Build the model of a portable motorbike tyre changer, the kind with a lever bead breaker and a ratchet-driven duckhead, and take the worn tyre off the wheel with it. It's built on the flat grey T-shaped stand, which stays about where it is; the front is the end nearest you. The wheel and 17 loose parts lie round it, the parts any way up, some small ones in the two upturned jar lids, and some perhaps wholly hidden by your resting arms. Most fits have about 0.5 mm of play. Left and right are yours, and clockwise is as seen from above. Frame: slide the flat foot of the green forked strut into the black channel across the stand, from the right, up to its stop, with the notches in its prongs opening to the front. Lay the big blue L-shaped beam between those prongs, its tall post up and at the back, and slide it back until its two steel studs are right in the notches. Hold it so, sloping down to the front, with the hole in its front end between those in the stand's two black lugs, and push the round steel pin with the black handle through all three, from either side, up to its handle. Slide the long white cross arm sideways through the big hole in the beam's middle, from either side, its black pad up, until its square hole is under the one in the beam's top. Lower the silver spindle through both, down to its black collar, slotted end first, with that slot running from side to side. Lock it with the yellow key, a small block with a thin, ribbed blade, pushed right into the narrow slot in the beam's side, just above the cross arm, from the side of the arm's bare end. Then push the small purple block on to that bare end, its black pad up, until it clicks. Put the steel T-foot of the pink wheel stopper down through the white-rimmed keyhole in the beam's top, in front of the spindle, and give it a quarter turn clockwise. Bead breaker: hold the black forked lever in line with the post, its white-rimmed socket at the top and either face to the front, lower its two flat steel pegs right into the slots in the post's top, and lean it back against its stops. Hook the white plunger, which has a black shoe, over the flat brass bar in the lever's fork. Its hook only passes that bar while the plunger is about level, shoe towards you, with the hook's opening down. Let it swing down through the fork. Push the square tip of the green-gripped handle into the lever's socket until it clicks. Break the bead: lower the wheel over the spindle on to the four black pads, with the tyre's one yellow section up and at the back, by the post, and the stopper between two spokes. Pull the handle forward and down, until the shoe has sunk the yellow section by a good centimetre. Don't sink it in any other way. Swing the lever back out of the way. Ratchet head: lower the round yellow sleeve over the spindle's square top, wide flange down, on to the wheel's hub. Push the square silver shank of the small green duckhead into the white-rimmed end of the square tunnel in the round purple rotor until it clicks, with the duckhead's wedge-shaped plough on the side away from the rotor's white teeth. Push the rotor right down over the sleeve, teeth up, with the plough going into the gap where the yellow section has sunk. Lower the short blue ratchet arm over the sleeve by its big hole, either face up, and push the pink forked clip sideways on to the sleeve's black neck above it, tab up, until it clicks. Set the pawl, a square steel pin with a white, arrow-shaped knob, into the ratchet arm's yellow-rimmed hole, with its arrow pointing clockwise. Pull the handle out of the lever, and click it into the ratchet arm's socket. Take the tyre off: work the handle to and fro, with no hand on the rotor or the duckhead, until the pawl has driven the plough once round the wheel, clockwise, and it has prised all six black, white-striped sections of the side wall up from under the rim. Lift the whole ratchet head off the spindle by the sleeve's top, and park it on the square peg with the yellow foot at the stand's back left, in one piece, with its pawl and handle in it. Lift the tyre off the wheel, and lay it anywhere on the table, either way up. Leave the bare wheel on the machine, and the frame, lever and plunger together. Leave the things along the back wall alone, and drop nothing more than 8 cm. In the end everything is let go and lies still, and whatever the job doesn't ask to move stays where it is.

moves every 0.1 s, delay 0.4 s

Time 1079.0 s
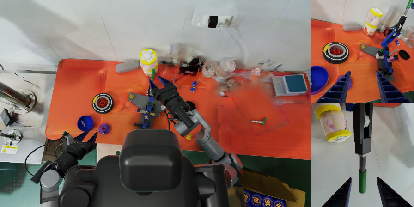C572 R499735360447527580416474453049e579742256 L423758299541536584589465471049e413713181

R503466495505496490500
R500473499505498494500
R499490499502499498500
hold
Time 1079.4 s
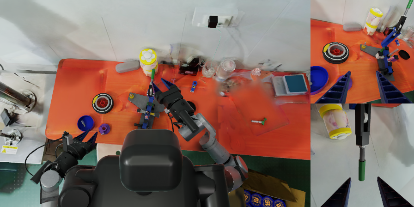C572 R502731355447528580416477452050e584740253 L423758299541536584589465471049e413713181

hold
hold
hold
R502500500501500499500e500501497
